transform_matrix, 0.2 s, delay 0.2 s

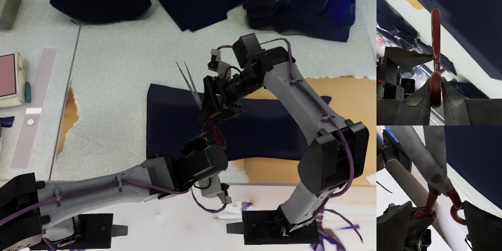R 280 -83 171, -14 70 -70, 24 -66 -71, 70. L 228 -76 170, 56 -49 -67, -14 74 -66, 12. Camera -10 8 852, 37 -4 -93, -2 -100 4
right matrix: 0.961 0.240 -0.140 0.280 0.267 -0.661 0.701 -0.083 0.076 -0.711 -0.699 0.171; gripper: 0.070
left matrix: -0.814 -0.141 0.564 0.228 -0.466 0.738 -0.488 -0.076 -0.348 -0.660 -0.666 0.170; gripper: 0.012

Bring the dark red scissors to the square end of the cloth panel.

right matrix: 0.963 0.228 -0.143 0.287 0.262 -0.670 0.694 -0.110 0.063 -0.706 -0.705 0.187
left matrix: -0.549 -0.567 0.614 0.295 -0.830 0.455 -0.322 -0.006 -0.097 -0.687 -0.720 0.165; gripper: 0.000
